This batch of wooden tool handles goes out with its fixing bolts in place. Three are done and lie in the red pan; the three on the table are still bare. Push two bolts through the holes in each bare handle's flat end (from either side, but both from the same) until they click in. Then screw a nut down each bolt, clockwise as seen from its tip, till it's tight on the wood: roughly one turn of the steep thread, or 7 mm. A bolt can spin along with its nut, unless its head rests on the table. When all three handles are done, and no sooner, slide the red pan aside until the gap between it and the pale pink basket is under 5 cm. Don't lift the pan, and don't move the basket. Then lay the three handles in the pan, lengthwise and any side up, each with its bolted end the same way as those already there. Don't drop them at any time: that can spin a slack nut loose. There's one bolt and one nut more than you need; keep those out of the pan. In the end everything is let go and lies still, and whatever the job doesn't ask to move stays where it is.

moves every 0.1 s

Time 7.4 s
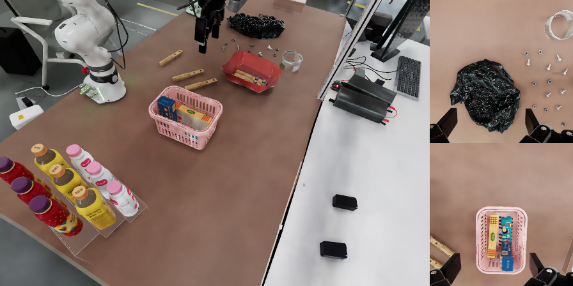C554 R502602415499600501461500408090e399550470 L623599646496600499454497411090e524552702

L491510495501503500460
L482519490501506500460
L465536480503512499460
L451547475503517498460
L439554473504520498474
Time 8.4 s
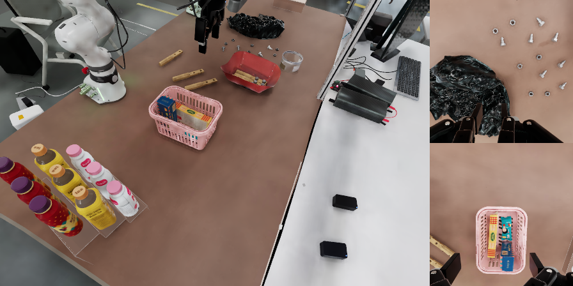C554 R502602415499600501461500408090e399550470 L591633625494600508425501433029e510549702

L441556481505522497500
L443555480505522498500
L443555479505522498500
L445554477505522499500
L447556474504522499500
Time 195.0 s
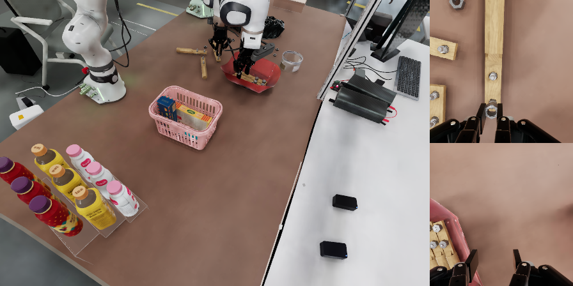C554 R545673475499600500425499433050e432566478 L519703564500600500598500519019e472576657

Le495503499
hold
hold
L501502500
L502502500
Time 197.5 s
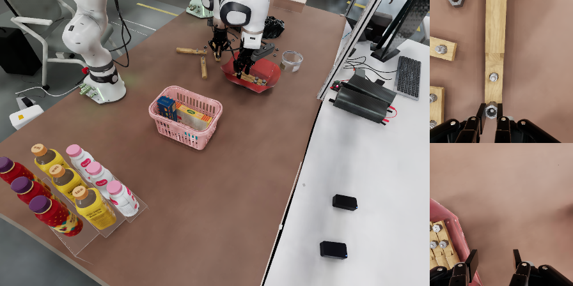C554 R545673475499600500425499433050e432566478 L519706564499600499598501519019e467581656

L498508507503500498490
L498509508503500498490
L498509507502522499490
L499509507502544500490e506498498
L500509507503561500490
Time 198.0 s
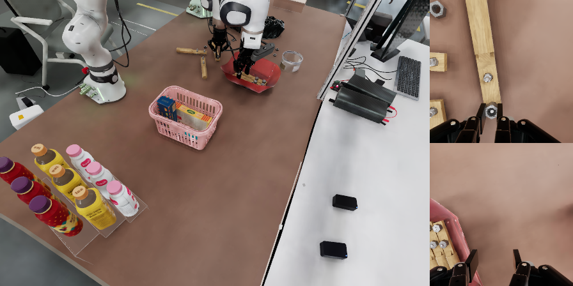C554 R545673475499600500425499433050e432566478 L519707565501600500600499493019e465582656

L501509506503569500490
L500509506503572501490
L500509506503573501490
L500509506502573502490
L500509506502574502490e538482500
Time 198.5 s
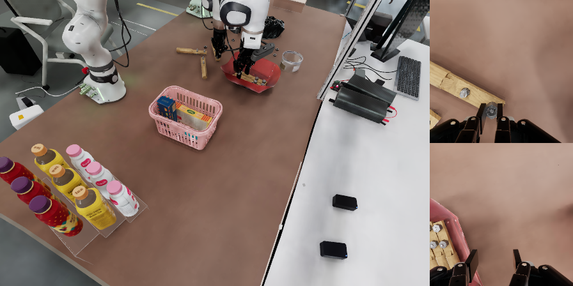C554 R545673475499600500425499433050e432566478 L519707565501600501553500415019e470580655

L500509505502574501490e538483500
L500508505502574501490
L500508505501574501490
L500508505501574501490
L499508505501574501490
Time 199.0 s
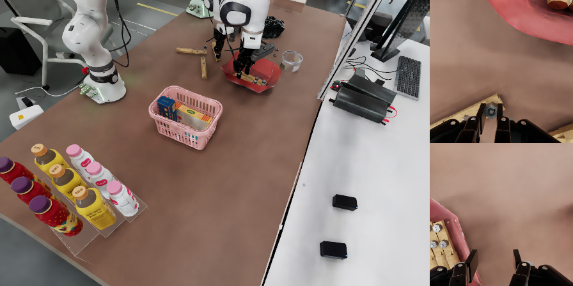C554 R545673475499600500425499433050e432566478 L520707565501600502459502409019e480575655

L498508505501574501490
L496508504501575501490
L495508505501575501490
L494509505501575501490e531492503
L493509505501575501490e531492504
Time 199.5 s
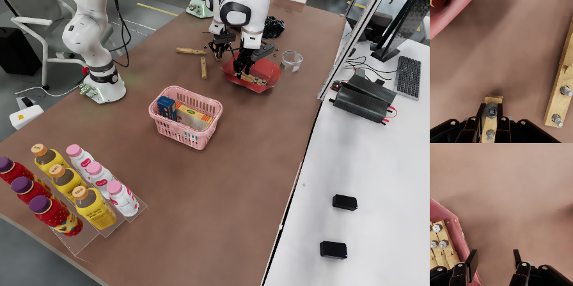C554 R545673475499600500425499433050e432566478 L520707565501600503402502483019e488573656

L493509505500574502490
L493508506500574502490
L493508507500575502490
L492508507500575501490
L493508508500575501490
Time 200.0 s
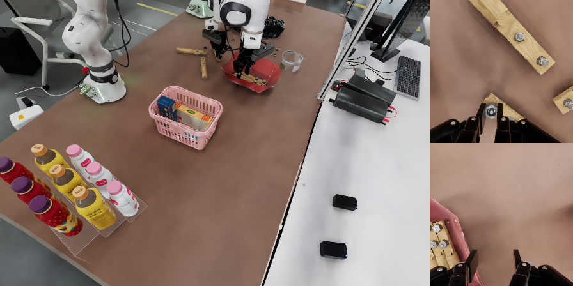C554 R545673475499600500425499433050e432566478 L520707564501600503430498571019e497571657

L492508508499575501490
L492508508499575501490
L492508508499575502490e528496507
L493508508500575502490e530497507
L493508508500575502490
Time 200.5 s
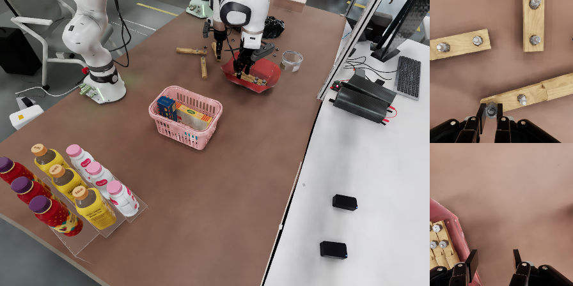C554 R545673475499600500425499433050e432566478 L520708564501600503520497598019e505571658

L493508509500575502490
L493508509500575502490
L493508509500575502490
L494508508500575502490
L494508507500552501490e528503506
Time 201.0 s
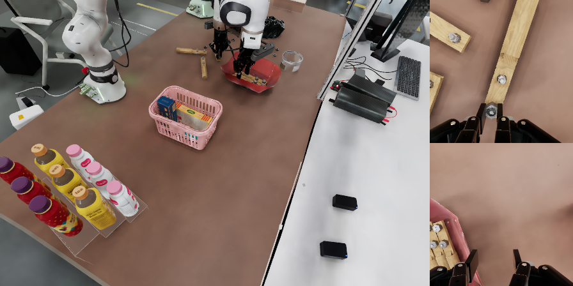C554 R545673475499600500425499433050e432566478 L520708565501600503591498540019e512570660

L494508506499530500490e522503504
L494507505499513500490
L494507505500507501490
L494507505500504500490
L494507505500503500490
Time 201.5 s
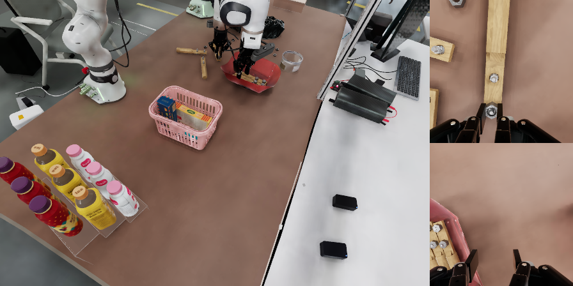C554 R545673475499600500425499433050e432566478 L520708566501600502597498525019e516571661

L494507505
L494507505
L494507505
L494507505
L494507505
L494507505
L494507505
L497503503499500501525
L500498501498498501525
L500498501498498501525
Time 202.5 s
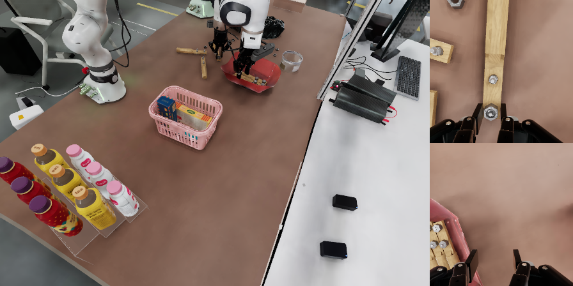C554 R545673475499600500425499433050e432566478 L521709567501600503597498525034e517571661

L499497499497498501516e514499507
L497481495496494501500e512493513
L496467493496489500500
L497467493497468499500
L498469495498449497500
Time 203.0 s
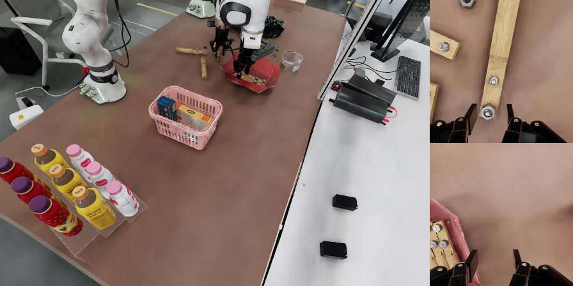C554 R545673475499600500425499433050e432566478 L521706567498600502591501542044e519570662

L496474496498436497500
L496479496498430498500e486489507
L496483497499427498500e485490506
L496484497499426498500
L498484497499426498500
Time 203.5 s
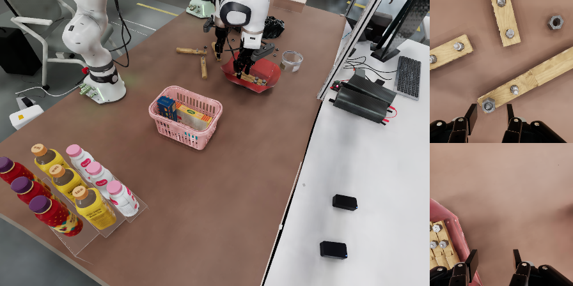C554 R545673475499600500425499433050e432566478 L521705567498600503523498597044e515569662

L497484496498426498500
L497483495498426497500
L497483494498425497500
L497483494498425498500
L496483493497425498500
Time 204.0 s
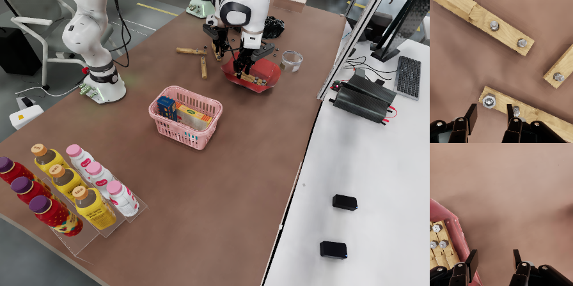C554 R545673475499600500425499433050e432566478 L521704567499600503434497575044e509568661

L497483493497426498500
L497484493497426498500
L496486493497430498500e491495504
L496488492498434499500e493496504
L496497492497452499500
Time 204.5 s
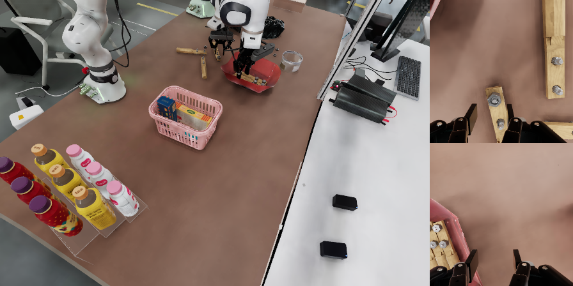C554 R545673475499600500425499433050e432566478 L521704568500600503400500496044e505568661

L497505493497469499500
L497509492497484499500
L496512492497491500500
L496508491497495500500
L496502490497496499500
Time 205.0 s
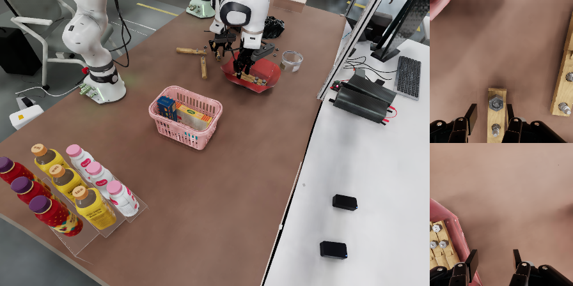C554 R545673475499600500425499433050e432566478 L521708569499600504402500478044e505570659

L497497489496497499500
L496494488496497499500
L496493488496497499500
L496494488496497499500
L496494488496497499500
L496494488496497499500
L496494489496497499500
L496494489496497499500
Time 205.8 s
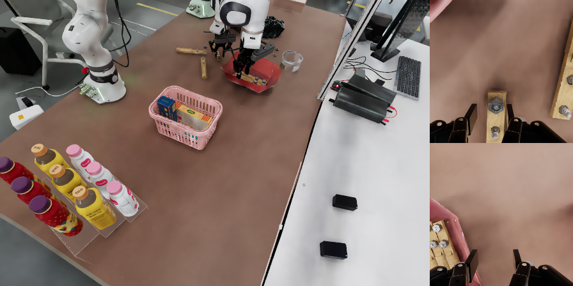C554 R545673475499600500425499433050e432566478 L521709568499600502403500477044e505570659

L496494491497498499500
L497495493
L498495493
L498495493
L498495493
L498495493
L498495493
L498495495
